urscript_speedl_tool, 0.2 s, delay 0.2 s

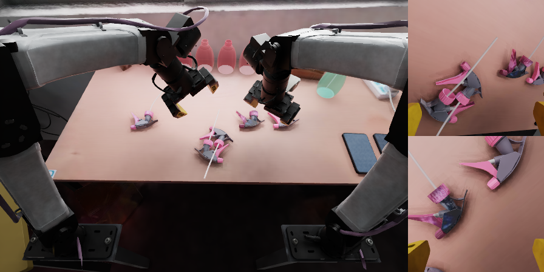R 197 446 416, 21 95 24, 75 0 -66, 89. L -19 411 426, 39 89 24, 79 -46 42, 94. Camera 558, 0 81 59, 100 0 0

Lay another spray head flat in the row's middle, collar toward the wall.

speedl(in_tool([0.008, 0.056, -0.019, 0.13, 0.00, -0.39]), a=5) # right
rq_move(14) # right
speedl(in_tool([-0.021, 0.019, 0.029, 0.31, -0.05, -0.27]), a=5) # left
rq_move(2) # left
